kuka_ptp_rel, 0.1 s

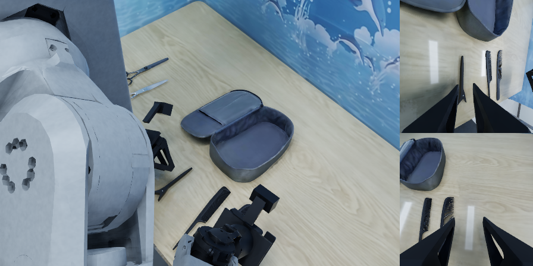R joints 44 -48 15 134 -46 -24 -35, 286 -218 84, 69 12 -71, 15 -99 -2, 49. L joints -31 28 -26 -128 78 34 -39, 259 31 51, 37 -52 -77, 8 -81 58, 24. Camera -72 -476 948, 39 47 -79, 77 -64 0

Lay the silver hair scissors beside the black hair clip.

R: GRIP(49.7)
L: PTP_REL {A1 0.35, A2 -0.22, A3 -0.31, A4 0.40, A5 0.25, A6 0.18, A7 -0.24}
L: GRIP(23.8)
